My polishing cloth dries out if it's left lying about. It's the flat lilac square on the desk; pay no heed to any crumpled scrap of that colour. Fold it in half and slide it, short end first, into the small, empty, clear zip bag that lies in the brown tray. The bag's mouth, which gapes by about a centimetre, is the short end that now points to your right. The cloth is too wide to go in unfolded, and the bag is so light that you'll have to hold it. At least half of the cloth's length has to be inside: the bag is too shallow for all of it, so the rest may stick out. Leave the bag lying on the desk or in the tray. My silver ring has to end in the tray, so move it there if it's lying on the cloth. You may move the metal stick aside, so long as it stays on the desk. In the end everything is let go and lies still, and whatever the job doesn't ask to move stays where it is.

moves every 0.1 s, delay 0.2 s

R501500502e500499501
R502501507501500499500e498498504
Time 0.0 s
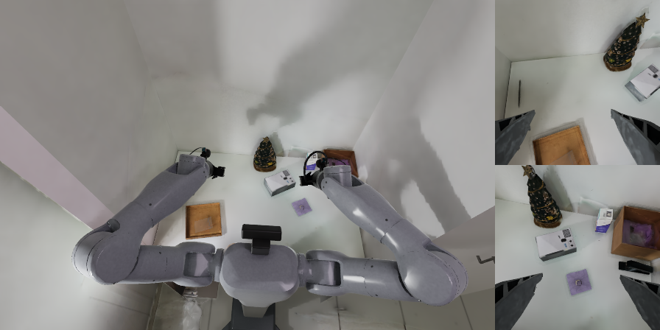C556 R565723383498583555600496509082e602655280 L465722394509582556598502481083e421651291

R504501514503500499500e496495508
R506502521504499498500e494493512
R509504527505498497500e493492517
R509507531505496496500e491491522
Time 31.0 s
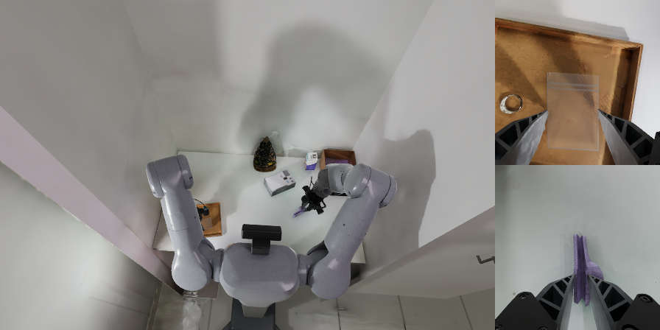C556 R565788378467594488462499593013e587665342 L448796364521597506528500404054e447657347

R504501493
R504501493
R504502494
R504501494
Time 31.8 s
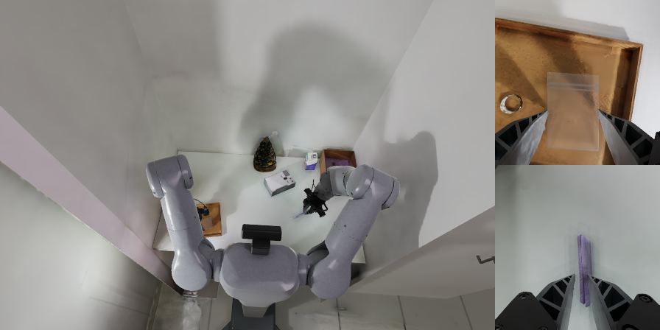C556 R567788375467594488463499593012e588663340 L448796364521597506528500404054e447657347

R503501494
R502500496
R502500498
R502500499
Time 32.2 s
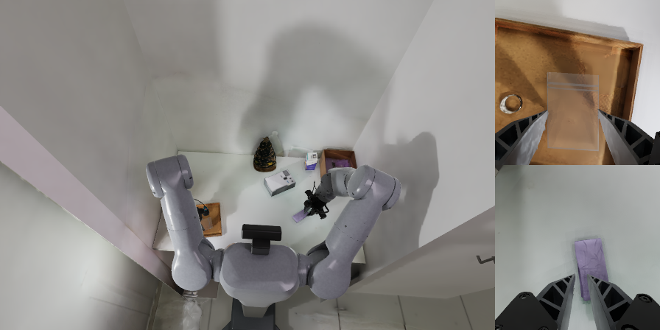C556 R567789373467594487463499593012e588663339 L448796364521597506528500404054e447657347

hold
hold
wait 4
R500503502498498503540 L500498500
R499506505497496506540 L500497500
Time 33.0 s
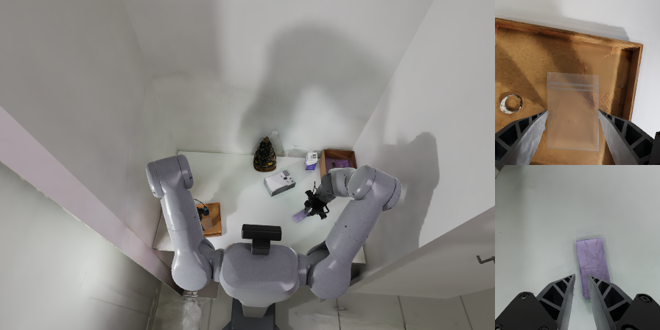C556 R568788373467594487463500593012e589664340 L448796364521597506528500404054e447657347

R499508507496496507533 L500496500
R499506504497497505514 L499497500
R499506504498498504505 L499496500
R498506503497497505500 L499495500
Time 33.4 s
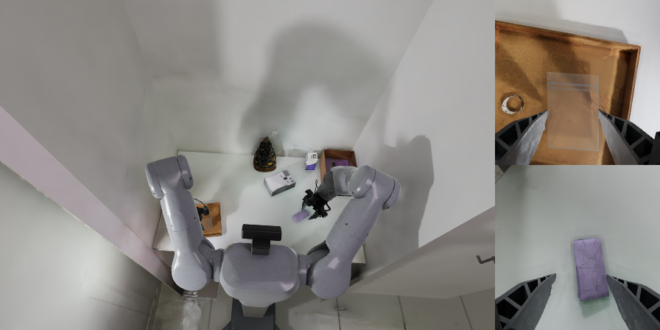C556 R568790374461590482458500591055e591668342 L448795364522597506528500404054e447656346

R498506503497497505500 L500495500
R499506503497497504500 L500495500
R498505503498498504500 L499496500
R498504502499499503500e510511501 L499497500
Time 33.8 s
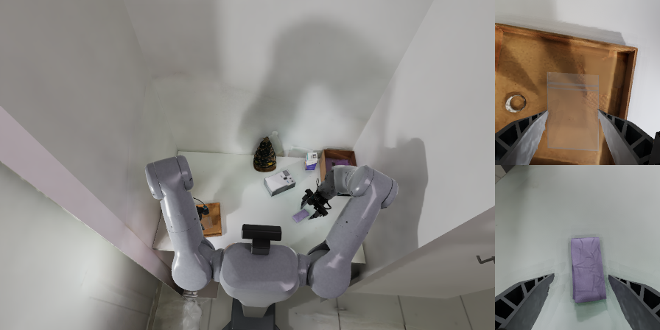C556 R568792375457587477454501589057e593673345 L448794364522597506528500404054e448655345

R499504501498498503500e512512500 L499497500
R499504502498498504500 L499496500
R499505502498498504500 L499496500
R499505502498498504500 L500496500
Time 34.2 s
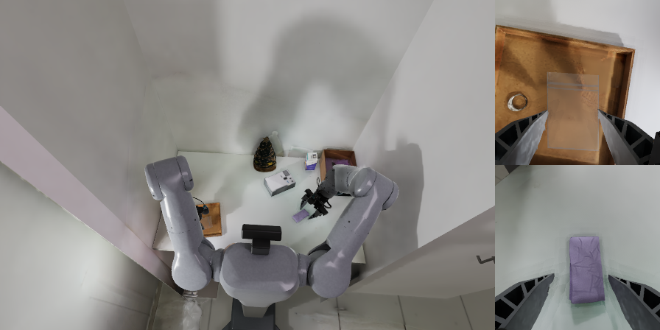C556 R567794376454585474452501588057e595678346 L448792364522597506528500404054e448654344

R498505502498498504500e511515501 L500496500
R499505502498498503500e513517499 L499496500
R499504502499499504500 L499496500
R499504501 L499496500
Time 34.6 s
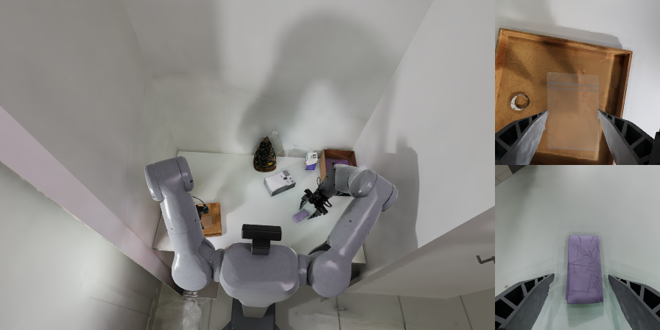C556 R567795377450581470449501586057e598683347 L448791364522597506528500404054e449653343

R499504500 L499495500
R499503500 L499496500
Re508506497 L500498500
Re508506496
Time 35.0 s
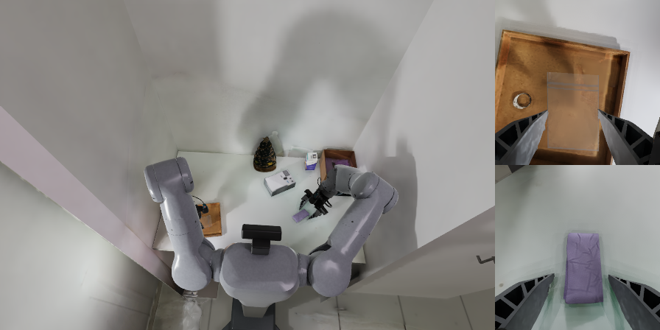C556 R567797377448580469448500586057e600686347 L448790364522597506528500404054e449652341

hold
hold
hold
hold
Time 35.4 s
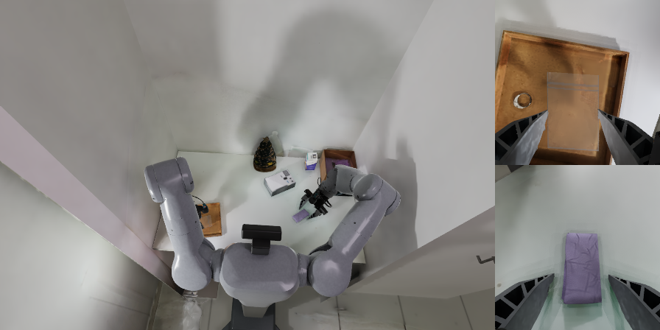C556 R567797377448580469448499586057e602687346 L448789364522597506528500404054e449652341

R500500500499500499473
R500500500499500499473
R500500500500500500484
R500500499500500500494e504502498
R500497499500500500494
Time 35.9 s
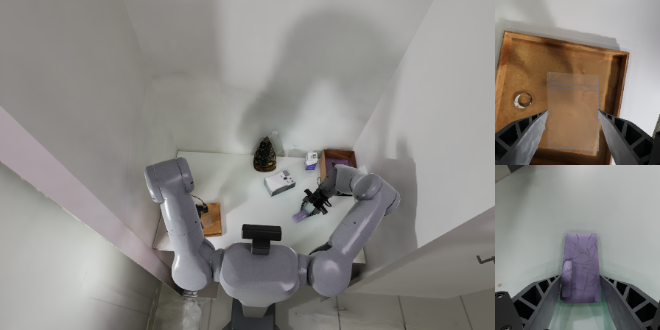C556 R567797377448580469449500586037e602687346 L448789364522597506528500404054e449652341

R499494500500500500494
R495488499500503500504
R492483498500506501500e510490486
R485479494501509501500e513484481
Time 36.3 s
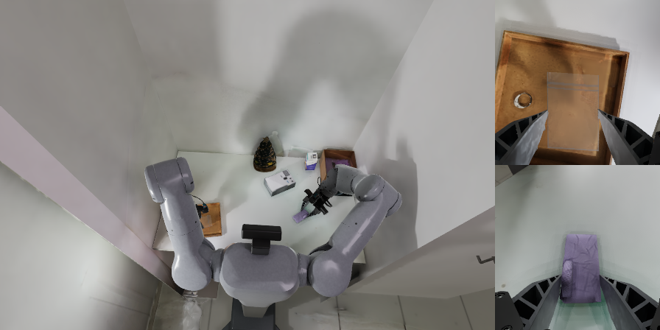C556 R567795377449580469449501586037e603686345 L448789364522597506528500404054e449652341

R477477492501511501500
R470474488501512501500
R468473486501512501500
R480481491500506501500
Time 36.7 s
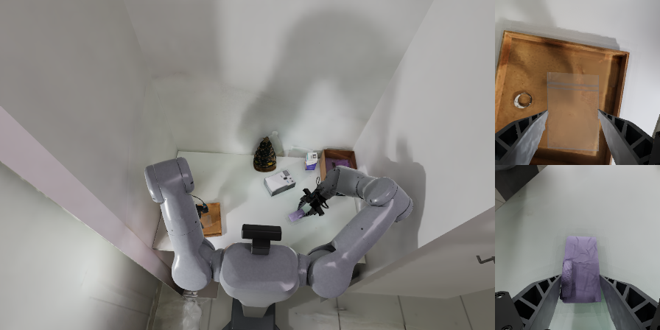C556 R560788374445580477462501593037e606680338 L448789364522597506528500404054e449652341

R493492497
hold
hold
hold
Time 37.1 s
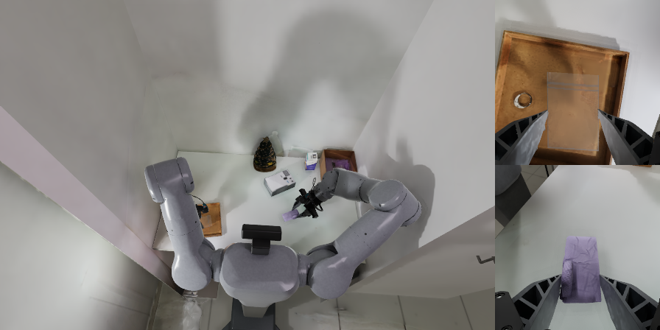C556 R553782371443580481470500595037e606675334 L448789364522597506528500404054e449652341

hold
R493499505501501500500e496498503
R475498517503502499500e484496514
R448498528504501498500e466494527
R421500529504500497500e449496538
R398506518502499498500e437501542
R384511498e430508540
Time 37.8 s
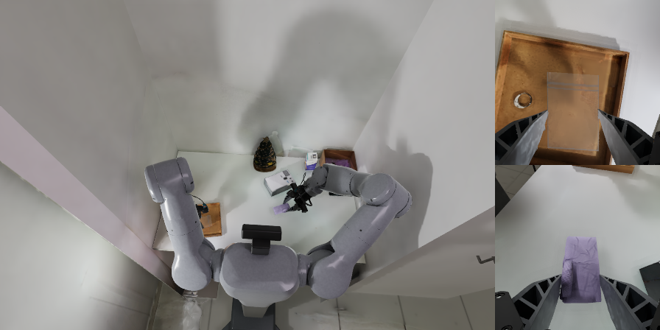C556 R539781381443581488474497597037e598674340 L448789364522597506528500404054e449652341

R381515476498497501500e428514533
R391515460496496502500e433517524
R414514455495496501500e446517516
R447509466496497500500e466512508
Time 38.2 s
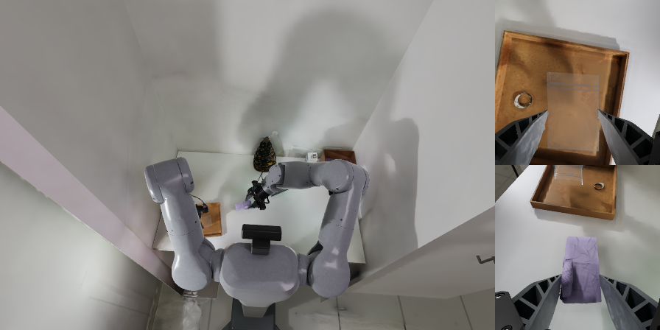C556 R494784382442581488475496597037e574676355 L448789364522597506528500404054e449652341

R478504483e485506503
R495501497
hold
hold
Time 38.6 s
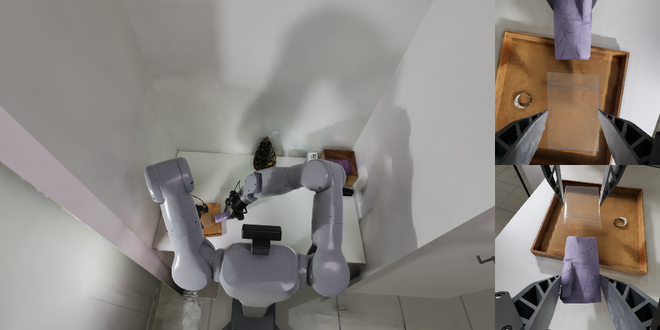C556 R475787372442580483472500596037e561680359 L448789364522597506528500404054e449652341

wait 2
R498500499500500500508
R496500499
R495499498
R495499498
R495499498
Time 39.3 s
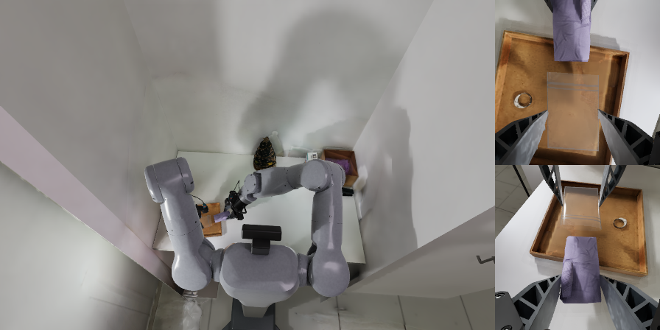C556 R474787372443580483472500596037e561680359 L448789364522597506528500404054e449652341

R496499499
R496499499
R495500499
R495500498
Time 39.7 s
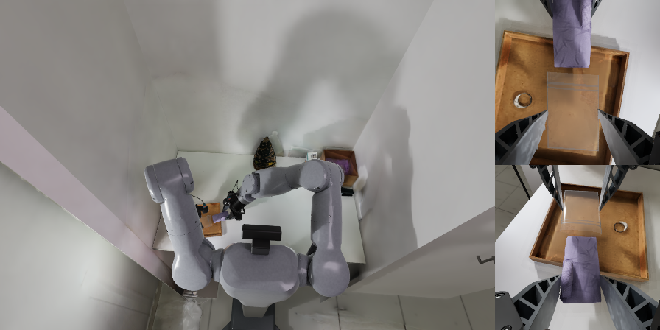C556 R473787372443580483472500596037e560680359 L448789364522597506528500404054e449652341

R495500498
R495500498
R495500498
R496500499
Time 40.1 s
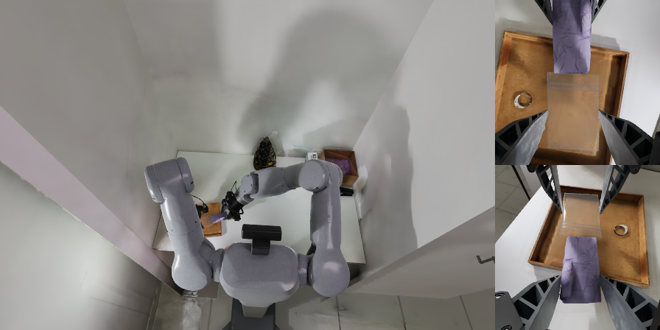C556 R471787371443580483472500596037e559681360 L448789364522597506528500404054e449652341

R496500499
R495501499
R495501498
R495501498
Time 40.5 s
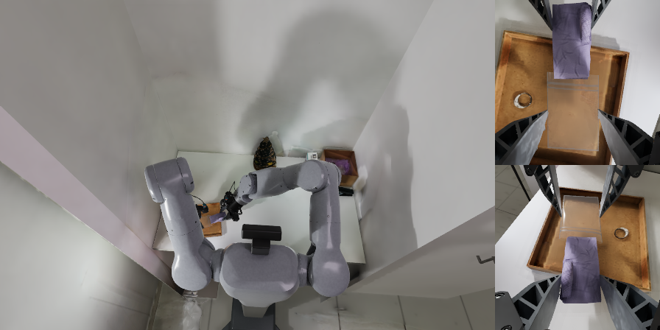C556 R470787371443580483472500596037e558681360 L448789364522597506528500404054e449652341

R495501498
R494501498
R494500497
R494500497
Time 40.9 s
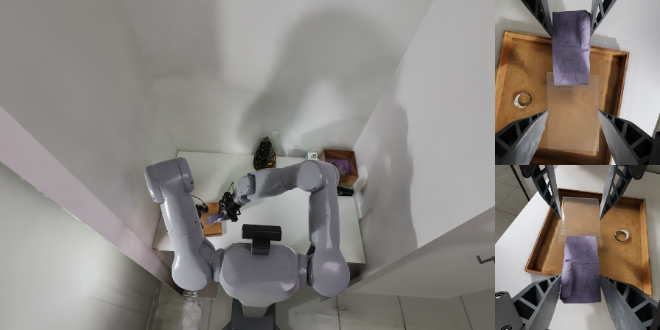C556 R468787371443580483473500596037e556681360 L448789364522597506528500404054e449652341

R494500497
R494500497
R494500497
R494500497
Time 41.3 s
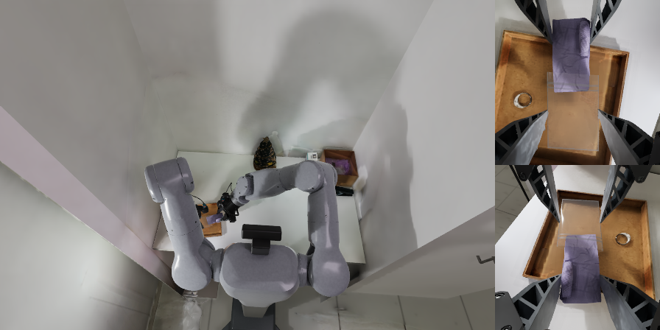C556 R466788370443580484473500596037e555682360 L448789364522597506528500404054e449652341

R494500497
R494500498
R494500498
R494500498
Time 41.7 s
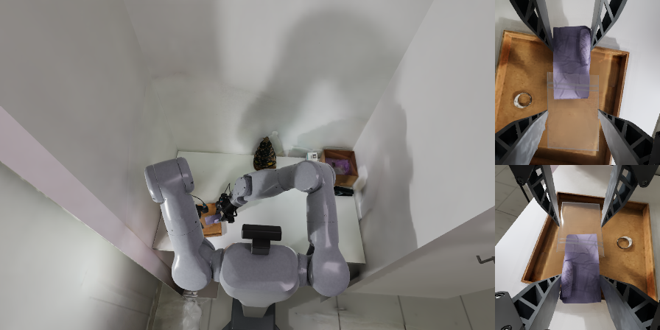C556 R465788369443580483473500596037e554683360 L448789364522597506528500404054e449652341

R494500498
R494500498
R495500498
R495500498
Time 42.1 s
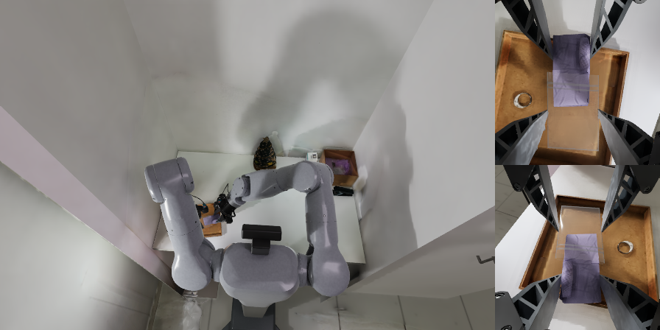C556 R463788369443580483472500596037e553683360 L448789364522597506528500404054e449652341

R494499498
R494499498
R494499497
R494499497
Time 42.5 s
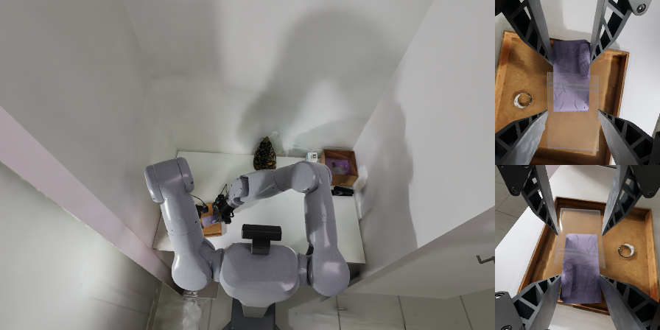C556 R461788369443580483473500596037e551683360 L448789364522597506528500404054e449652341

R496499498
R498499499
R498499500
hold
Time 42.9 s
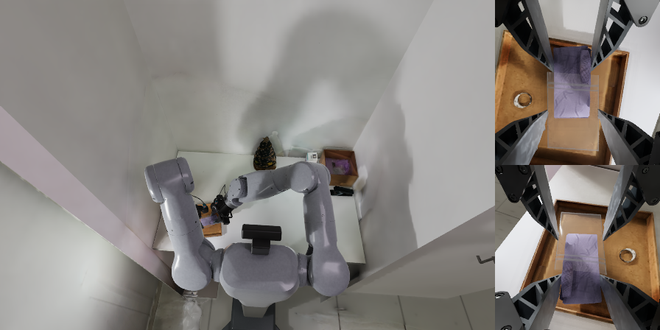C556 R460788368443580483472500596037e551684360 L448789364521597506528500404054e449652341

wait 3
R500499500500500501522
R500499500500500501522
R500500500500500500514
R499499502 L502500498
R499499502 L502500498
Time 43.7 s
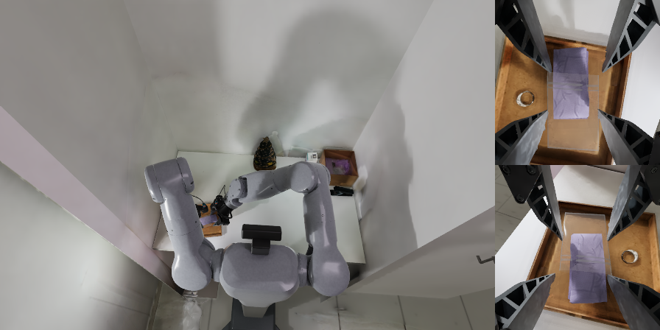C556 R460788367443580483472501596056e551684360 L447789365521598507528501404054e449652341

R499499502 L502500498
L502500498
R502496502 L500504498
R504492503 L499508497
R503492503 L499508498
R506495501 L498506500
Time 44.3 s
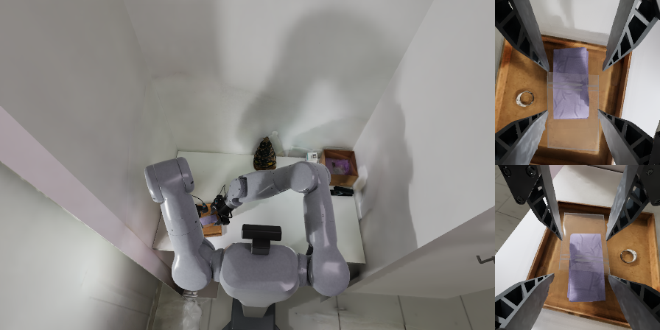C556 R460787368442580483472500596058e551683360 L447790364521597507528500404054e449652341

R507496501 L499505501
R507496502 L499505500
R507496502 L499505500
R507497501 L499504500
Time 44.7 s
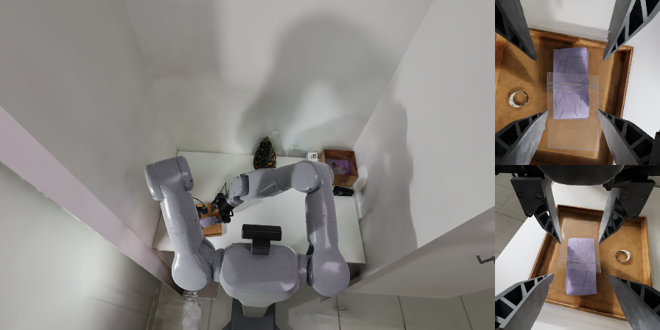C556 R461785369442580483472500596058e553681360 L447792364521597506528500404054e448654344

R507497501 L499504501
R506498501 L499504501
R505499501 L499503501
R505499501 L500502501
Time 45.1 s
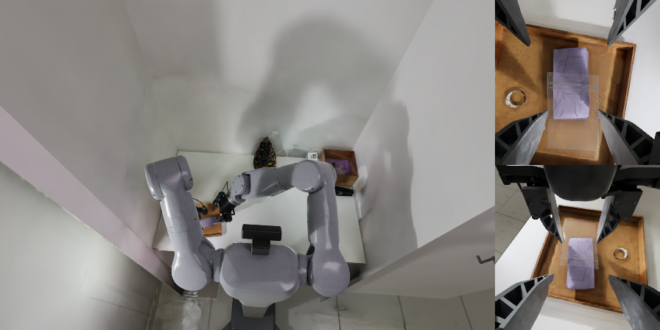C556 R463783369442580483473500596058e554680359 L447794364521597506528500404054e448655345

R506499501 L500502501
R506498501 L499503501
R506498501 L499503501
R507498501 L500503501
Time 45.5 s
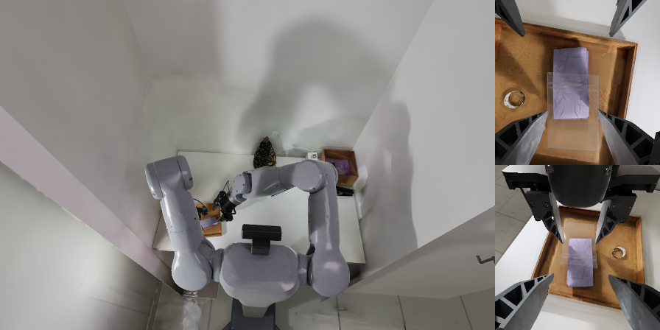C556 R464782369442580483472500596058e555679359 L447794364521597506528500404054e447655345

R507499501 L500503501
R507499502 L499503500
R506499502 L499503500
R506499501 L499502501
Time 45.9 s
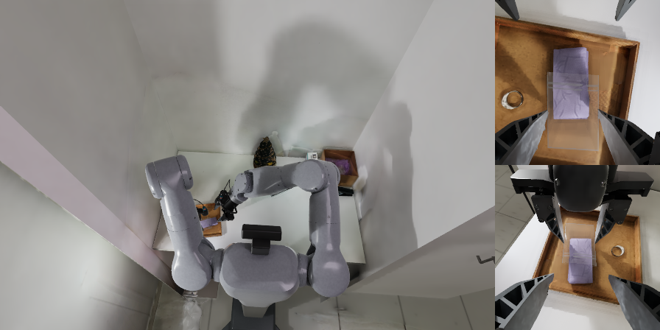C556 R465781370442580483472500596058e556678358 L447795364522597506528500404054e447656346

R505500500
R504501500
R503502500
R503502500
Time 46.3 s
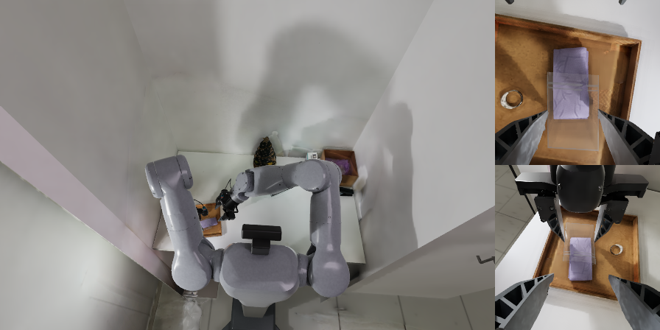C556 R466780370442580483472500596058e557677358 L447796364521597506528500404054e447657347

R502501500
hold
hold
L500500500500500500514
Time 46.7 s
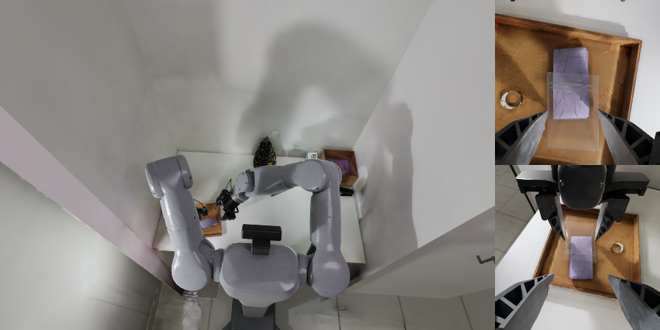C556 R466780370442580483472500596058e557677358 L447796364521597506528500404054e447657347

L500500500500500500513
L500500500500500500508
hold
hold
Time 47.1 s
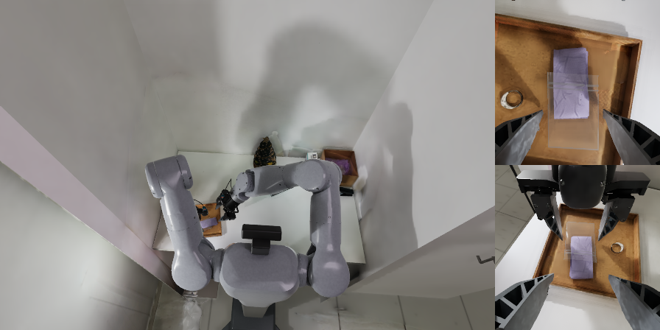C556 R466780370442580483472500596058e557677358 L446796364521597506528500404066e447656346

hold
L500494500
L500488500
L497476500
L495466499
L492463500
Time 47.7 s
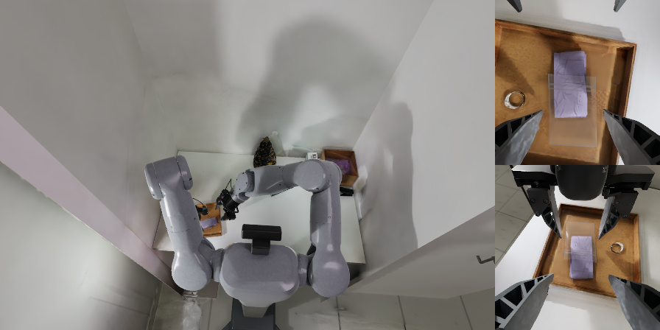C556 R466780370442580483472500596058e557677358 L447793364522597505528499404066e448654344

L490464500
L493478500
L497492501
hold
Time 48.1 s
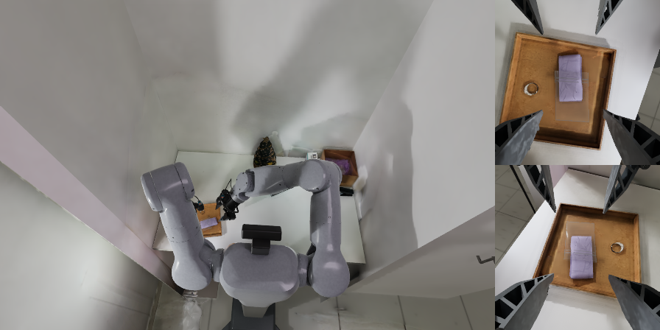C556 R467780370442580483472500596058e557677358 L444780363522597506528499404066e451647333

hold
hold
hold
hold
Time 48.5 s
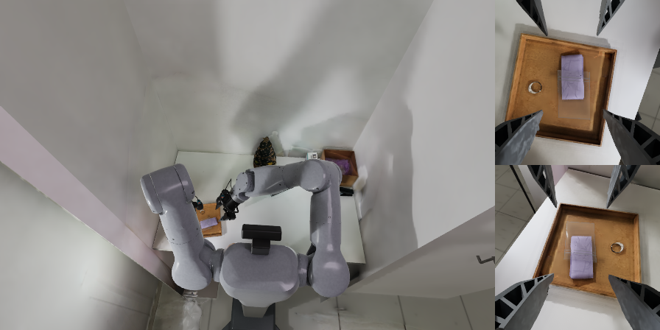C556 R467780370442580483472500596058e557677358 L444779363522597506528500404066e451646331

hold
hold
hold
hold
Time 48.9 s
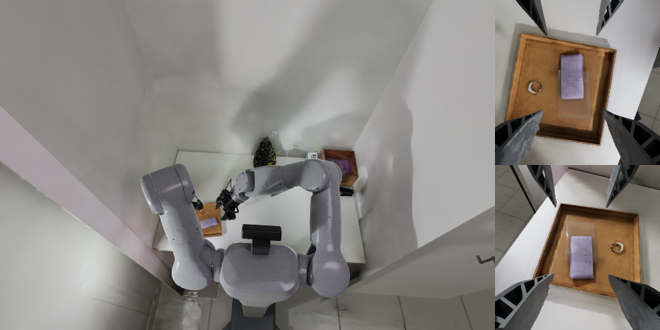C556 R467780370442580483472500596058e557677358 L444779363522597506528500404066e451646331

hold
hold
hold
hold
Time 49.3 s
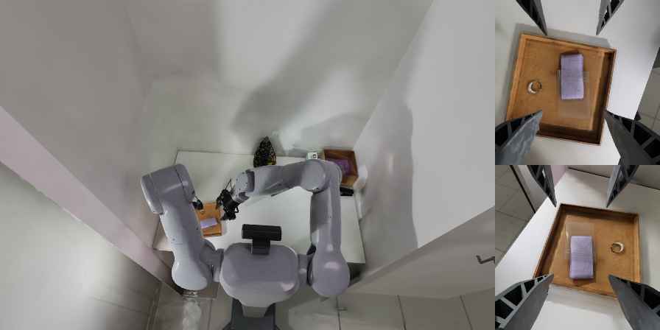C556 R467780370442580483472500596058e557677358 L444779363522597506528500404066e451646331

done
